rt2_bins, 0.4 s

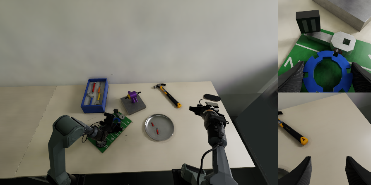R 288 -420 265, 71 -28 -65, -37 -93 -1, 47. L 359 93 26, 72 -27 -64, -35 -94 0, 62. Camera -111 -55 895, 64 -2 -77, -4 -100 0

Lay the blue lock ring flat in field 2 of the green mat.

0 128 128 128 128 128 128 136 128 128 124 128 128 128 201
